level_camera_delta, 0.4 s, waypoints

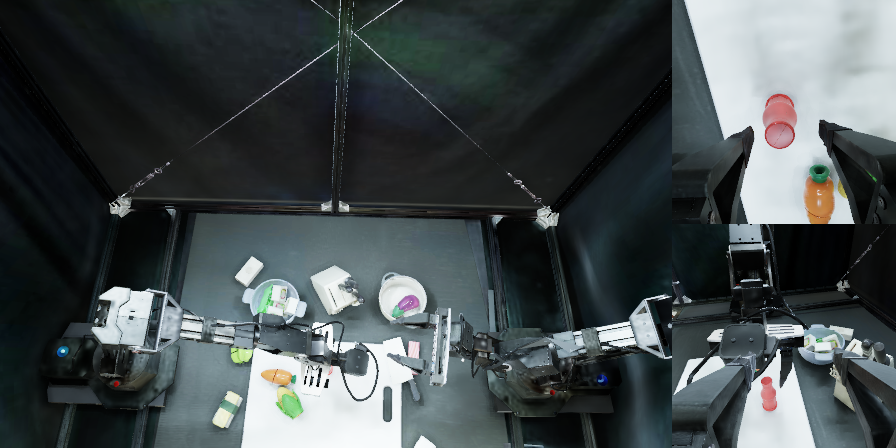R 143 1021 236, -99 3 16, 17 1 99, 59. L 1 1192 211, 22 97 -4, -16 0 -99, 52. Camera 1256, 2 90 44, 100 -2 0

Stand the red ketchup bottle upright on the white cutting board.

R502507500500500498501 L479448502500501499508
